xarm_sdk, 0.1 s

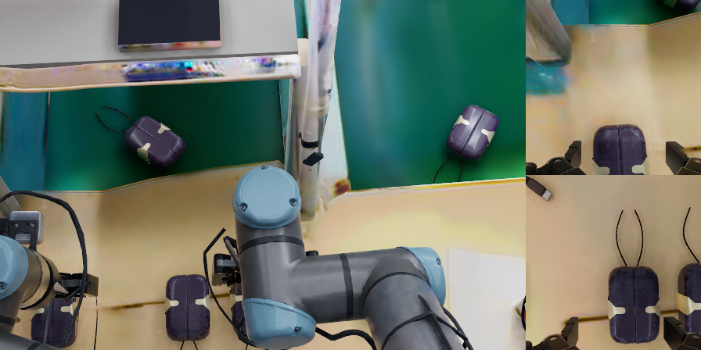R 431 -78 121, 0 0 -100, 2 100 0, 87. L 445 233 111, 23 0 -97, -5 -100 -1, 88. Camera 47 -52 1257, 44 -3 -90, -6 -100 0
right.set_servo_cartesian([430.6, -78.2, 121.2, 179.8, 0.1, 178.7])
right.set_gripper_position(849)
left.set_servo_cartesian([445.2, 233.0, 110.6, -179.2, -13.3, -3.2])
left.set_gripper_position(850)

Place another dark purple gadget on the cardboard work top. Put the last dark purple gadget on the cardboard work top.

right.set_servo_cartesian([465.7, -165.1, 139.4, 179.8, 0.0, 172.8])
left.set_servo_cartesian([493.1, 209.7, 129.5, -175.4, -10.6, -22.5])
